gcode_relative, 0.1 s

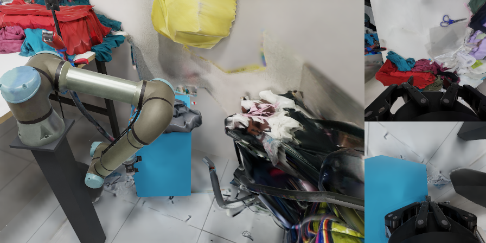R 294 -445 -473, 50 19 -84, -36 93 0, 0. L 374 323 426, 48 -2 -88, 3 100 -1, 87. Camera -635 -864 652, 75 11 -65, 13 -99 -1

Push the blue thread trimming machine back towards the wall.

T1 G91 G1 X1.2 Y0.5 Z0.9 A0.1 B0.2 C-0.3 S0.0
T2 G91 G1 X0.0 Y0.0 Z0.0 A0.0 B0.0 C0.0 S87.4
